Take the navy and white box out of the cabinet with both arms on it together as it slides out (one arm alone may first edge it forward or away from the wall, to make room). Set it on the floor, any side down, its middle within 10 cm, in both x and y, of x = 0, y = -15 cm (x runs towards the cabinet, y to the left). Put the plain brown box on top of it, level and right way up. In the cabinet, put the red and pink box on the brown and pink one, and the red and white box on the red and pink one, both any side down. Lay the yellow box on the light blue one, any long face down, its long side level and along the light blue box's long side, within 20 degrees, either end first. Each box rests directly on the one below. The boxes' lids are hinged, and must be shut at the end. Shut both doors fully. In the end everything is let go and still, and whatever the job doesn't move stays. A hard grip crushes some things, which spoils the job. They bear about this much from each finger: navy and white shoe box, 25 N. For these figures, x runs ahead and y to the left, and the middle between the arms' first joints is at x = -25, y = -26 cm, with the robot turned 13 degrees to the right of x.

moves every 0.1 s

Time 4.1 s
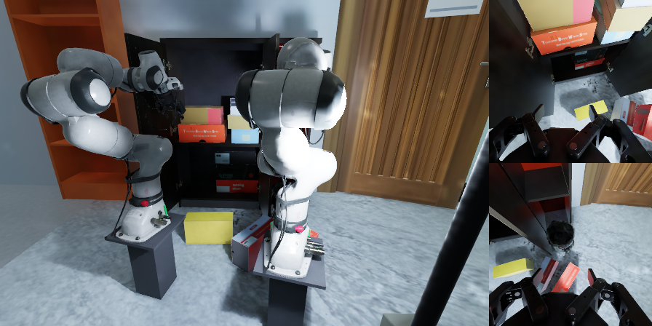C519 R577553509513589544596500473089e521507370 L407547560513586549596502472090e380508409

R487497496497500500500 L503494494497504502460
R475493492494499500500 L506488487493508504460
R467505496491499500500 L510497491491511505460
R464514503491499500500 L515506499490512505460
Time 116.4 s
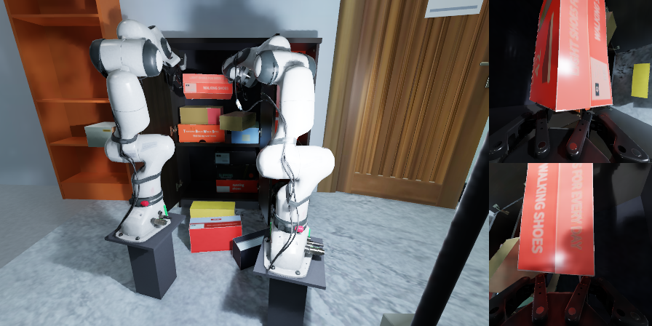C519 R483504627461542582496410544056e534488463 L406505618525574563510562422057e401480459

R448498534509494502500 L546492547510504496500
R449497529508494502500 L547492542509504496500
R449499532509495501500 L547495545509504496500
R449501534510495501500 L547497547510504497500
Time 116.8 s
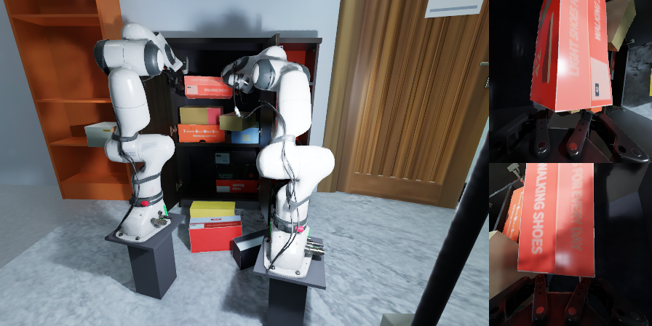C519 R482506639462535586497407537056e533494474 L405507630522569569509569428057e400479466

R449500529509495501500 L547497542509504496500
R449505531509495500500 L547501543509504497500
R449508532509495500500 L548504544509504497500
R450503522507494500500 L548501535507505496500
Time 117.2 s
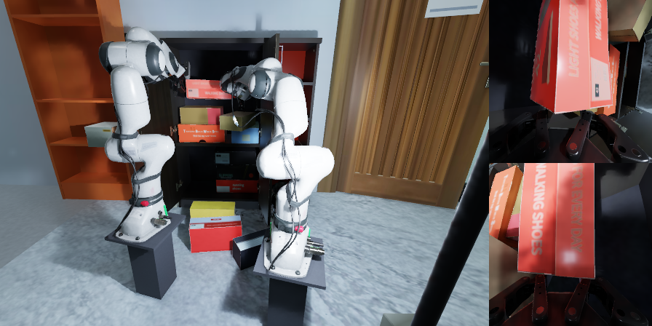C519 R481510651464528589499404529056e530503484 L404510641519564575508575434057e399479474

R450507520507494500500 L549504533507505496500
R451508518507494500500 L549505531506505496500
R451510515507494500500 L550507528506505496500
R452513512506494499500 L550510526506505496500
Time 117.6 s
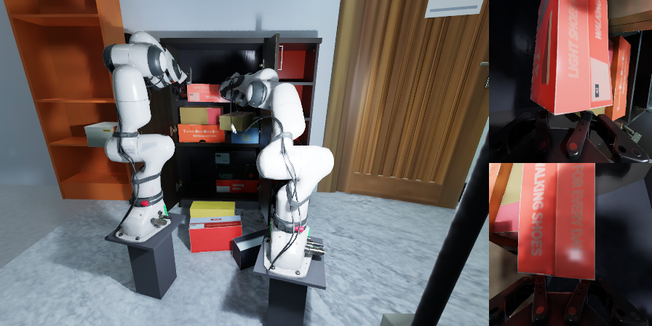C519 R481516659466523591499403524056e528512492 L404516649517560578507578438057e398480481

R452514507505494499500 L550511521505506495500
R452514503504493499500 L550511516504506495500
R451516498502492499500 L550513510502506495500
R451518494501492498500 L551515505501506495500
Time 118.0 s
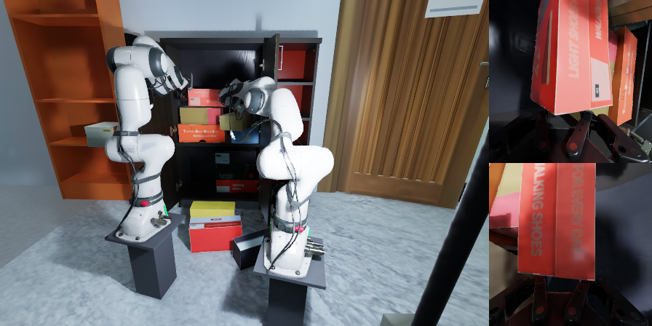C519 R480523663467521592500402522056e526519496 L404523654517559579506579439057e397481486

R458514493500493498500 L544511500500505496500
R466509493500493497500 L538507498500504496500
R474502493501494497500 L529500497501503497500
R481501495500495498500 L522498496501502497500
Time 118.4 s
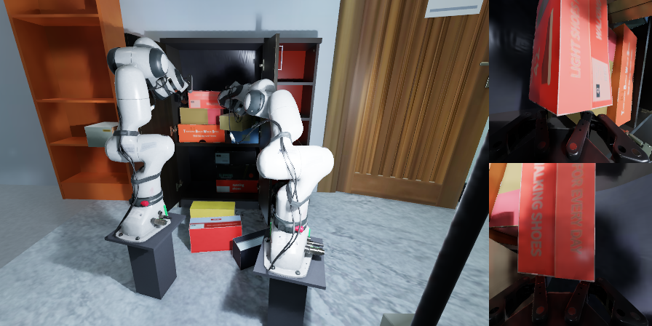C519 R480526664467520592499402521056e526521497 L404526655517559579507579439057e397481488

R487500496501496498500 L517497496501502498500
R491500497501497498500 L513497496
R495500498501497498500 L510497496502501499500
R498500498501498498500 L507497496
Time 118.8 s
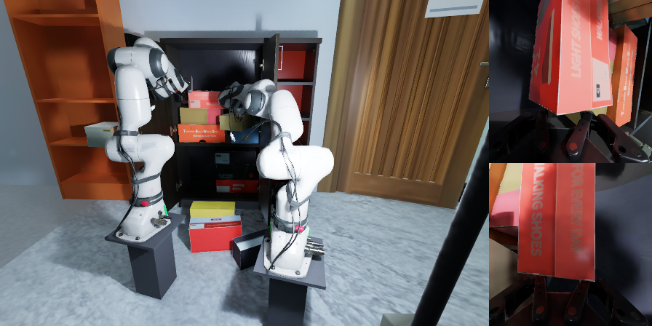C519 R480525664467520592500402521056e527521498 L403526655518559579508579440057e397481488

R501499499501498498500 L504496496
R503499500501499497500 L501496495
R506499500501499497500 L498496495501500501500
R509498501501500497500 L496496495
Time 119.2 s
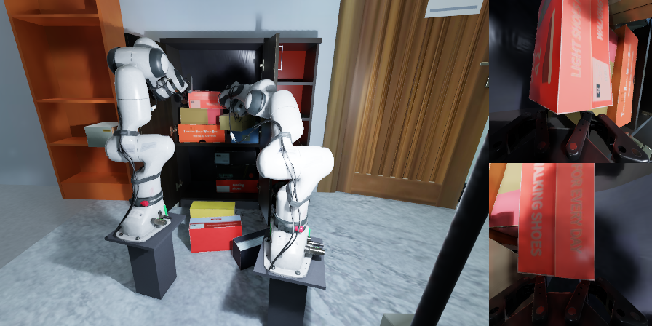C519 R481525664467520592500402521056e527521498 L404526655518558579509579440057e397481488

R509498501501500497500 L496496495
R508498501501500497500 L496496495
R508498501501500497500 L496496495
R508498501501500497500 L496496495
R508498501501500497500 L496496495
R508498501501500497500 L496496495
R508498501501500497500 L496497495
R508499501 L495498496
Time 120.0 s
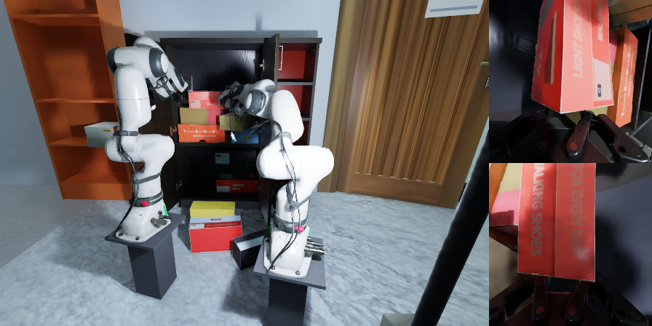C519 R481525664467519592499402520056e527521498 L404525654518558580508580440057e397481487

R508499500 L494500498
R508500500 L494501499
R507501500 L494503500
R507502500 L494503501
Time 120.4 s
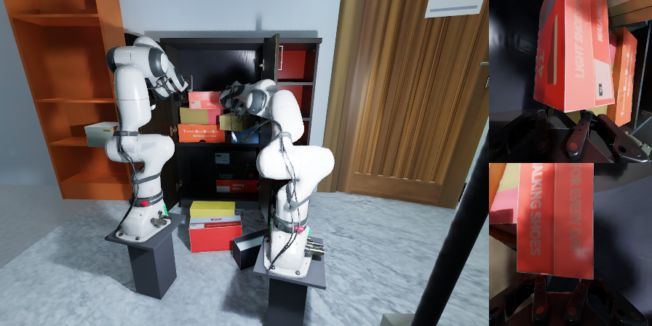C519 R482525664467519592498402520056e528521498 L404525653518558580508580440057e397481486

R505502500 L494502501
R504502500 L494502501
R502501499 L495501501
L497501501
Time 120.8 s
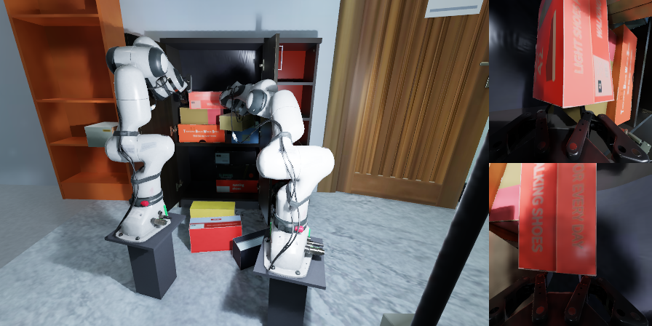C519 R483525664467520592498402520056e528521498 L403525653517558580508580440057e397481486

hold
hold
R501498499
hold
hold
